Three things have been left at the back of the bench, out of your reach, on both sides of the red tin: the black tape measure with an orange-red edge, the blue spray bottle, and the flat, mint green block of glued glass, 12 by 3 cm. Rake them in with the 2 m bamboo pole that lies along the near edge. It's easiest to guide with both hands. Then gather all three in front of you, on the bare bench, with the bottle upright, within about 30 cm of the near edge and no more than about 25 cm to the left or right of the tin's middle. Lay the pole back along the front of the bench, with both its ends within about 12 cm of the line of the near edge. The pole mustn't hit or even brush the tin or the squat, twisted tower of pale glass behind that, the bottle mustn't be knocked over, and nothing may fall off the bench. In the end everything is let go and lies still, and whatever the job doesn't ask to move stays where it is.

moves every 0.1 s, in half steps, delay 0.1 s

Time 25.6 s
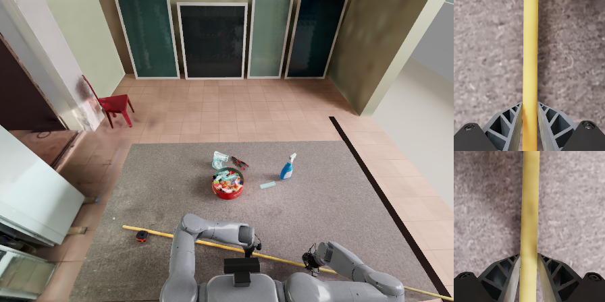C547 R620832335480598503519500598014e638710283 L543833352522597496481501402014e463729344

R506500501 L500500484
R506500501 L500500484498498500490
R508500501502498500490 L502502482
R508500501 L504502479e504494504
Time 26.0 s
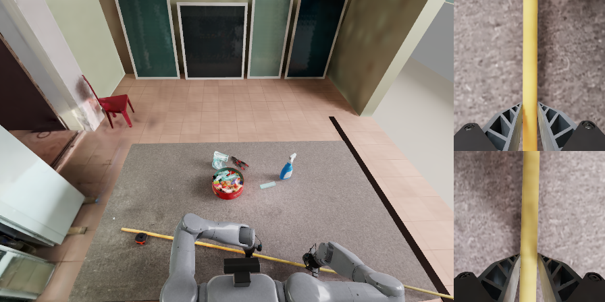C547 R620832335480598503517500598014e638710282 L543833351522598497482501402014e463729345

R508500501500498498490 L502500482498498500490e506490503
R508500501 L502500482
R508500501500498500490 L502500482498500500490
R508500501 L502500484
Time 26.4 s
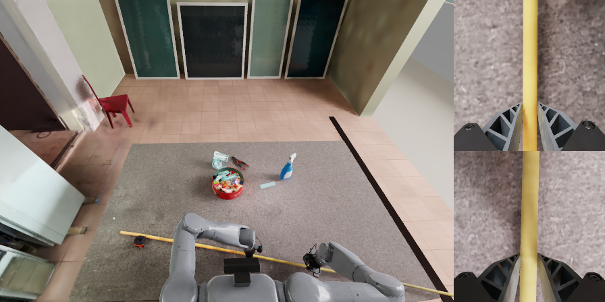C547 R621832335480598503516500599014e638710282 L543832349522597498483502401014e464728345

R506500499500498498490 L502502482496498500490
R506500499 L502502482e508490503
R506500499 L500502484e511484505
L499500490
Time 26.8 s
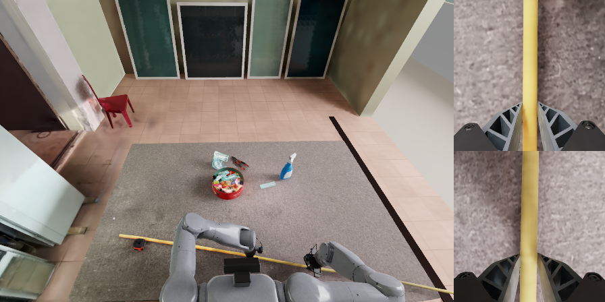C547 R621832334481598503515500599014e638710282 L544833348522597497485501401014e464727345

L499500490
L499502490
L499502490
L499502490
L499500492
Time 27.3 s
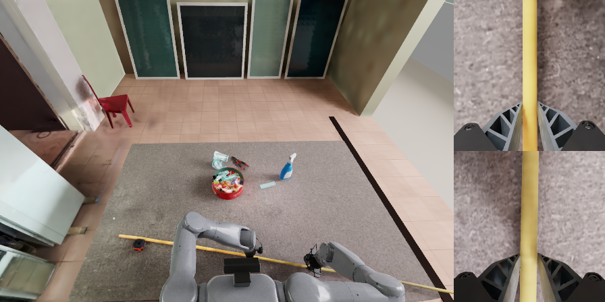C547 R621832334481598503515500599014e638710282 L544833347522597497484501401014e465726345

L499500494
L500500496
hold
hold
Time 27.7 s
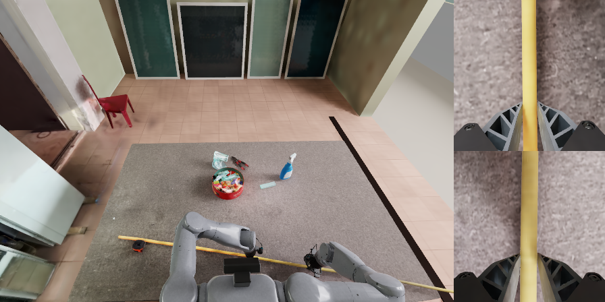C547 R621832334481598503515500599014e638710282 L544832347522597497484500401014e465726345

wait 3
R500500500 L500500500
R500496496502504500490 L500494504500504500490
R499492494502506502490 L501488506500506502490
R497478494500506504490 L499472512502506502490e513462509
R495466494500506504490 L499458512502504504490e511452511
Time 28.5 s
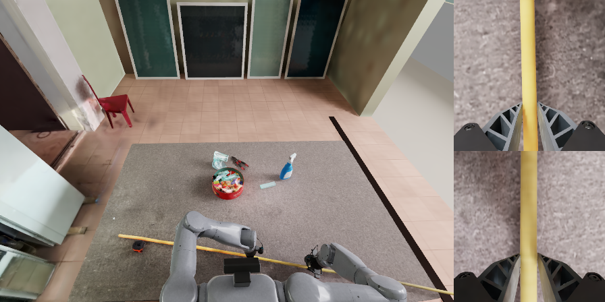C547 R622831333480598503517500599014e638710279 L544831346522597495482499402014e466724346

R490448503502502504490 L491438513505502506490
R485438508502498504490 L485426508502498504490
R474428523502492502490 L473420509502492500490
R467422530502488500490 L462422506502488498490
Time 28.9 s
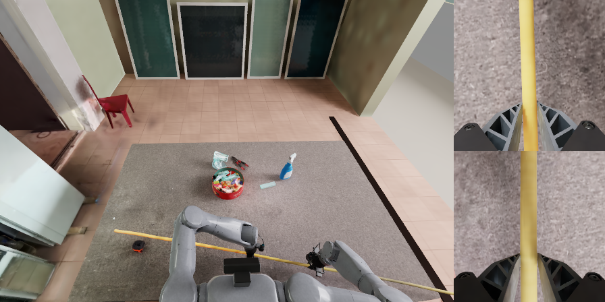C547 R619820334478597503517501599014e638709272 L542818346519598495481499402014e464714347

R458420539504484498490 L452426503504484498490e435442493
R450422541502482496490 L446430500502482496490e432438487
R459446532502486498490 L456452505502486498490
R472470525504490498490 L471474507504490498490
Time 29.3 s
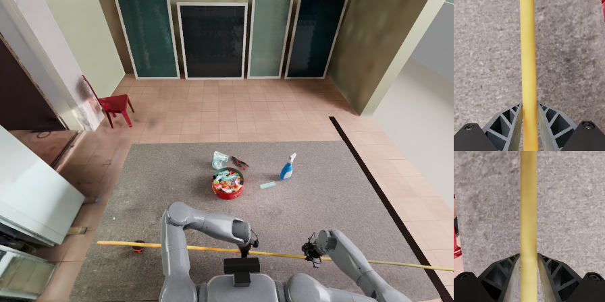C547 R612805340479598501507501600014e637709271 L533805345521598497492499400014e452704346

R479482514500492498490 L478484502502494498490e485464494
R480482516500492498490 L478484502502494498490e493454493
R478482518502492498490 L477484506504494500490
R478482516502492498490 L476486504502494500490
